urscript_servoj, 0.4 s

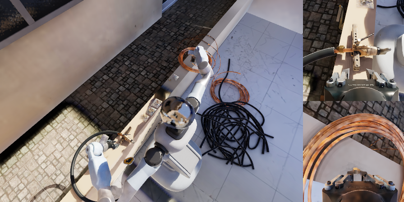R joints -155 -10 86 30 43 -6 -44, 319 -940 30, 25 -36 -90, 36 -83 43, 16. L joints 154 4 -116 -112 -32 28 69, 334 263 94, -4 -45 -89, -99 -13 10, 41. Camera -61 317 1385, 28 -37 -89, -80 -61 0
servoj([-2.7065, -0.1725, 1.5068, 0.5250, 0.7567, -0.1052, -0.7624]) # right
rq_move(215) # right
servoj([2.6934, 0.0744, -2.0222, -1.9574, -0.5576, 0.4946, 1.1972]) # left
rq_move(153) # left

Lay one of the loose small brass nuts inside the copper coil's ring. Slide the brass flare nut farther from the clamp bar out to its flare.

servoj([-2.7896, -0.2041, 1.5025, 0.4703, 0.8316, -0.0655, -0.7434]) # right
rq_move(255) # right
rq_move(152) # left
